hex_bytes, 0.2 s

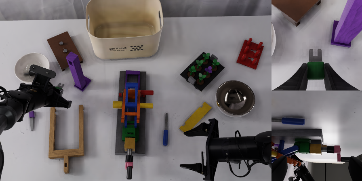R 144 866 256, -76 62 16, -18 4 -98, 84. L -253 920 464, 23 78 58, 92 1 -38, 21. Camera 968, 0 89 45, 100 0 0

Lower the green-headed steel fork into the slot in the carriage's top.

80080080080080080026C7948E56558017FC822FFF
